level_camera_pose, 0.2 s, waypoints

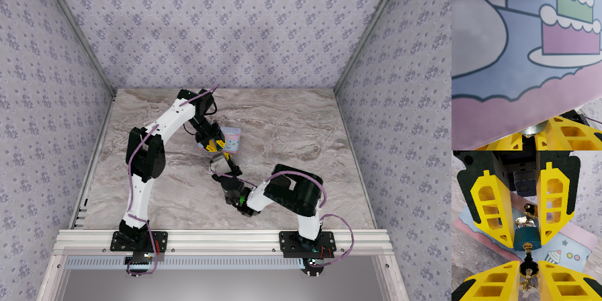R -12 829 457, -22 9 97, 90 -37 23, 13. L -27 820 495, 52 80 -30, 86 -46 23, 25. Camera 945, 0 86 50, 100 0 0
R497707364478509597590463523013 L493705374552580470586454523025

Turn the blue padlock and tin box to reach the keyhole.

R497707363479508597590463523000 L493705374552580470586454523014
